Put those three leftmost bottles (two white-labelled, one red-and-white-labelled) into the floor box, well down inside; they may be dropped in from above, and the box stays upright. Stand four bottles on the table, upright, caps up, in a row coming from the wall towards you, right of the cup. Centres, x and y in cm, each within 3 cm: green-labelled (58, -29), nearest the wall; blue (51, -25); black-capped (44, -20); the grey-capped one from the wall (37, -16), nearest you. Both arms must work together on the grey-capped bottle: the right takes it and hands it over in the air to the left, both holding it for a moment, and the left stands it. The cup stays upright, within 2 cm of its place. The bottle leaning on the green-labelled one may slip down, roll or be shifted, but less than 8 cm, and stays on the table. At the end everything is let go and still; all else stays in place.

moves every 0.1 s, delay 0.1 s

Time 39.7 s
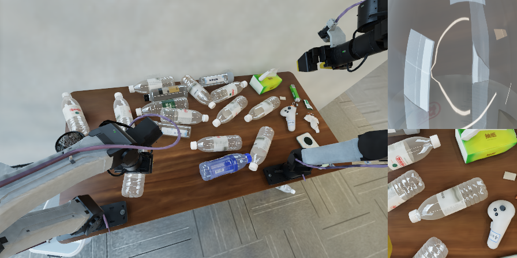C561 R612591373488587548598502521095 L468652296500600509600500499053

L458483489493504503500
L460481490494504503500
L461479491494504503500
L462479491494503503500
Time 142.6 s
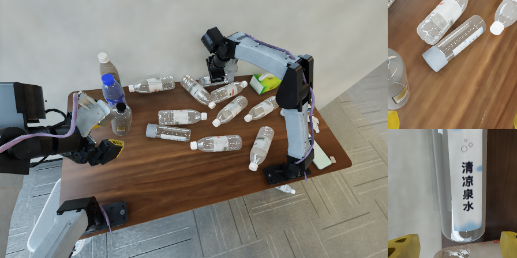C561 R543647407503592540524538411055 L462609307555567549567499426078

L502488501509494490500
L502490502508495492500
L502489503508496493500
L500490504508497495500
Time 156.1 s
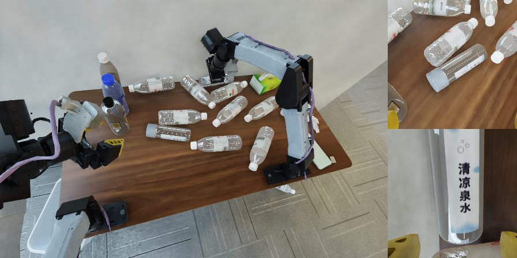C561 R544648407503592540524538411055 L462605306559554561573497432079

L499503500
L499503500
hold
hold
hold
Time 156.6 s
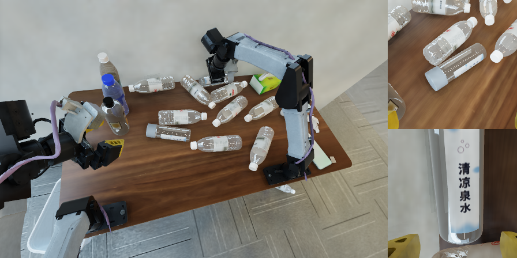C561 R544648407503592540524538411055 L462605306559554560573496432079

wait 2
R500505503500500498500
R500511507501499497500
R499519511501499497500
R497528515501499496500
R497533515501499496500
R498537514500499496500
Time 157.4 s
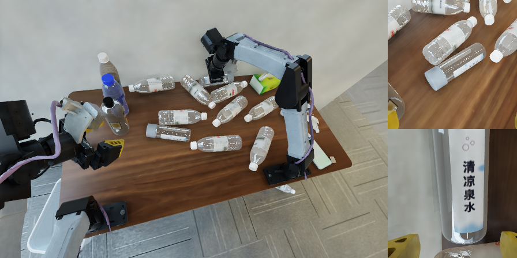C561 R542649408503591541524539411055 L462605306559554560573496432079

R502534512500499495500
R504532512500500496500
R506533511499500495500
R507535510498500494500
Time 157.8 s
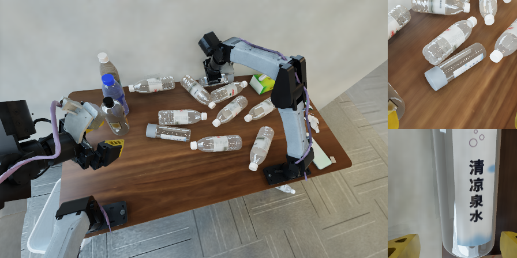C561 R541653411502591541525540412055 L462605306559554560573496432079

R507535508497500494500
R506533507498500495500
R505526508499499496500
R504522508500499496500
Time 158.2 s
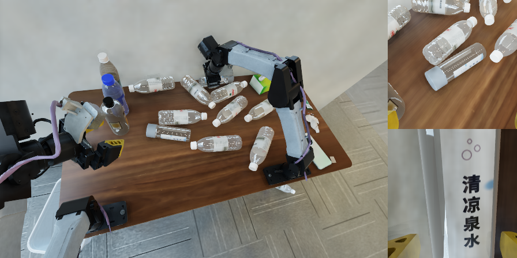C561 R542658412504592540525538411055 L462605306559554560573496432079

R505522506499499496500
R505523504498500495500
R505523503498500495500
R505523503498500495500
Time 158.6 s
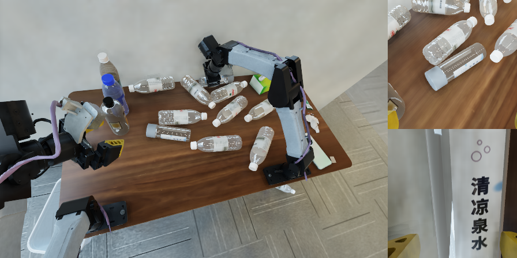C561 R542659413503591540525538411055 L462605306559554560573496432079

R505520503499500496500
R505519503499500496494
R504517503499500496494
R503512503499500497488
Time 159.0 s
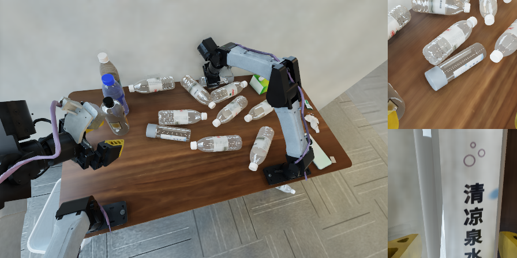C561 R543662413505592540526537411051 L462605306559554560573496432079

R503506501500500498488
R503505500499500498488
R503505499499500499492
R503505499499500499492
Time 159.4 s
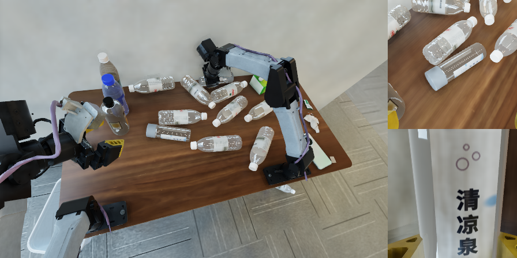C561 R543663414506591540526537411042 L462605306559554560573496432079

R503505499499500499494
R503505499499500499504
R505501497
R506498495498500498500
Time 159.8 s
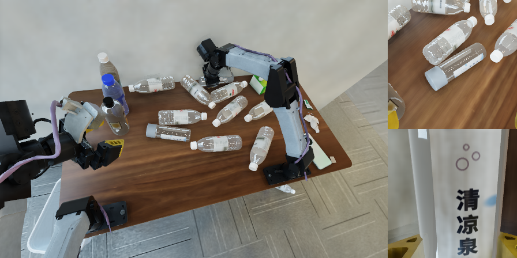C561 R543663414506591540526537411042 L462605306559554560573496432079

R506487496501498499500
R506476497504497500500
R509466493506494500500
R512456489507493500500
R512446486508492500500
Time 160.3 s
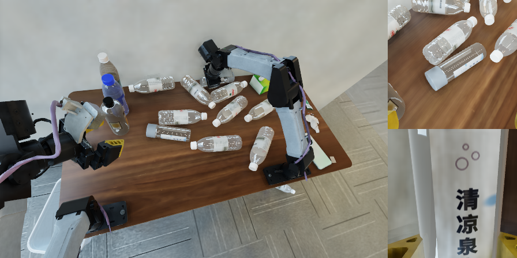C561 R545662412506591541530538412042 L462605306559554560573496432079

R507437488510492503500
R500436494512493506500
R496439498513494507500
R493452501511496506500
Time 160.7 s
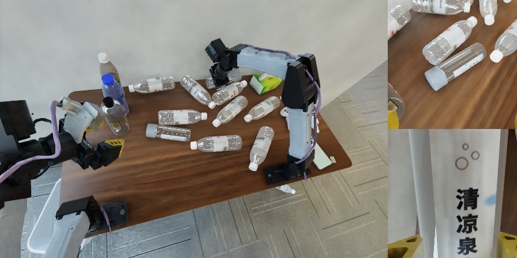C561 R551655407507590543538537415042 L462605306559554560573496432079

R492462502509498506500
R491468502507499506500
R491469501507499506500
R491468501507499506500
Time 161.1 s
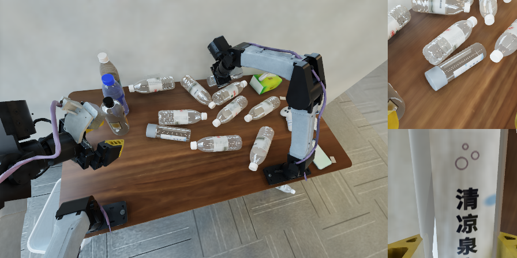C561 R551652407506589545539540417042 L462605306559554560573496432079

R491468501507499506500
R493469502506500506500
R495475502505500505500
R496486501503500503500
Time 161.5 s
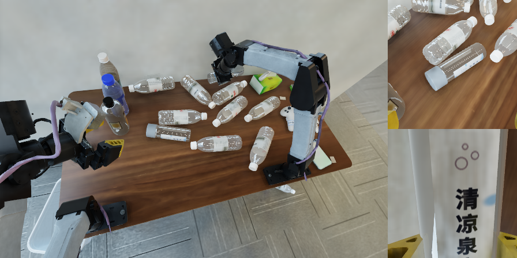C561 R551646408503587549538544419042 L462605306559554560573496432079

R496496500
R497502500
R498503499
R498503500
R498503500
R499503500
R499503500
